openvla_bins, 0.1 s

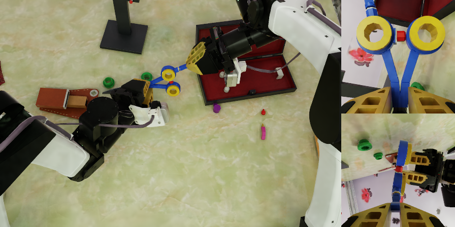R 47 -114 684, -87 35 35, 5 76 -64, 7. L -57 -62 722, 50 -65 57, 23 73 64, 16. Camera 707, 4 -42 -91

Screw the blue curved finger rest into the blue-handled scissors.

128 128 128 128 128 128 0 128 128 128 128 128 128 0
